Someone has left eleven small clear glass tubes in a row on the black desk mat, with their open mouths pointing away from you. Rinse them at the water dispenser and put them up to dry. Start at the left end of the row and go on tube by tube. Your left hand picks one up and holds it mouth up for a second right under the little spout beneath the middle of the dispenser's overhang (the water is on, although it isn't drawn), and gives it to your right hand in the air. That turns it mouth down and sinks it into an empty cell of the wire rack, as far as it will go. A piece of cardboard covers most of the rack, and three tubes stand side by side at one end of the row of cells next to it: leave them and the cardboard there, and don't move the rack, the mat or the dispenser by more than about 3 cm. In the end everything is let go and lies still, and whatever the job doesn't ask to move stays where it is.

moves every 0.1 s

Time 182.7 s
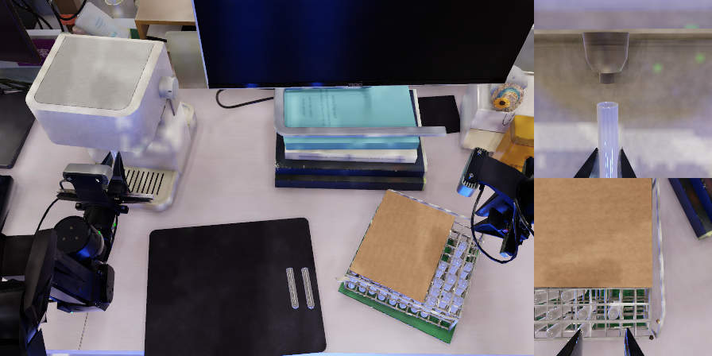C557 R575679344457588518545504589027 L427686385509485598600499490010

R485492495497510513508 L500502482491495494500
R479489493496512516500 L502504476487493492500
R471487493497512517500 L508502472485491492500
R467489492497512516500 L513503470484491491500
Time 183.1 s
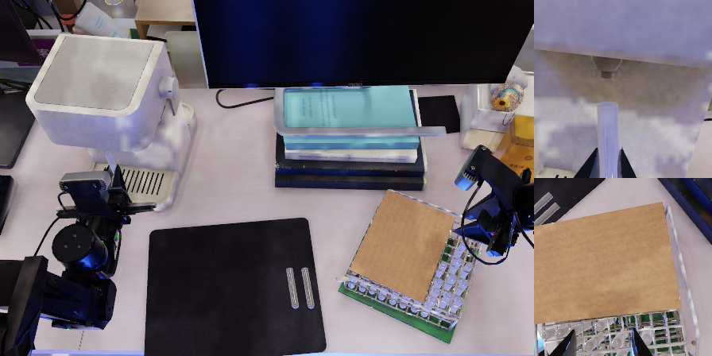C557 R567676341443580521555517582031 L430684376501498600599489499010

R474492495498509511500 L510505478487493493500
R474492496498509511500 L513505480487492493500
R470493494498511513500 L519504477485491493500
R474493495498509512500 L518503481487493494500
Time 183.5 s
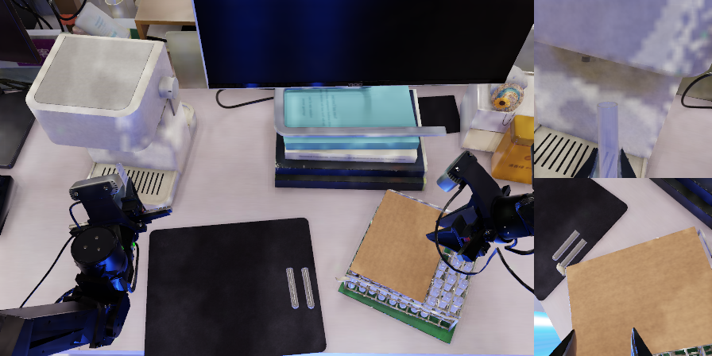C557 R556674338435572525560529575031 L437681367493512599598481509010

R475493498499509512500 L517506483486493494500
R471495496498510514500 L520505481484491493500
R474494497498508512500 L519502484487493494500
R474493499499509512500 L518503484486492494500
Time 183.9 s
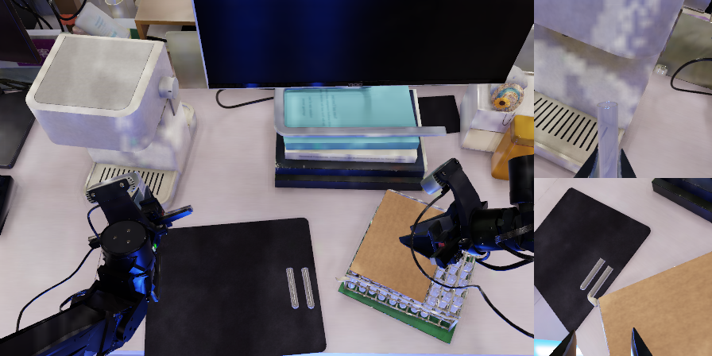C557 R546673336428562530562540567031 L445679361488527595595475520010

R470495497498511513500 L522503483484490494500
R474494498499509511500 L520501485487492495500
R475493500499509512500 L518504484486492495500
R471494499498511514500 L522503482485490494500
